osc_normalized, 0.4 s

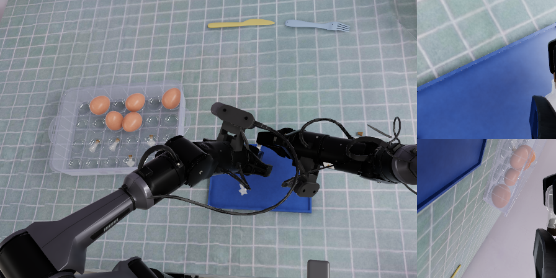R 282 71 117, 34 88 -34, -20 42 88, 7. L 254 93 109, 36 -38 -85, -47 -86 19, 18. Camera -30 7 863, 38 21 -90, 6 -98 -21

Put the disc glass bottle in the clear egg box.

[0.014, -0.009, 0.000, -0.005, 0.002, 0.002, 0.59, -0.005, 0.003, -0.006, 0.001, 0.001, -0.001, 0.76]
